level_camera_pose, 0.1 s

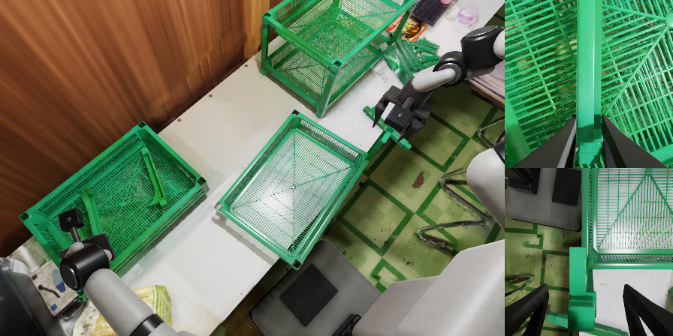R 332 659 390, -20 94 -29, -80 1 60, 63. L -383 796 134, -16 90 40, 91 -2 41, 20. Camera 861, 0 92 40, 100 0 0
R583665347480594471420501560063 L404699284484590540591498541020

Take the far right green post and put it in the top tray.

R583665347480594471420501560065 L404699283483590539591499541000
